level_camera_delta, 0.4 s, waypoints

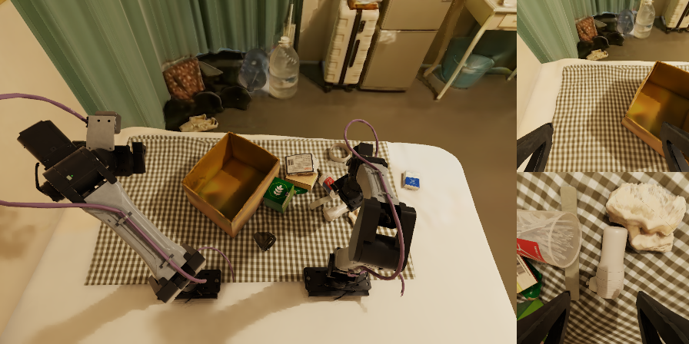R 271 828 439, -2 99 14, 52 13 -85, 56. L -327 494 399, -4 58 81, 100 6 0, 90. Camera 935, -2 83 56, 100 2 0

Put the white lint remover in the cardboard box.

R494581497496507505499 L499501500500500500500
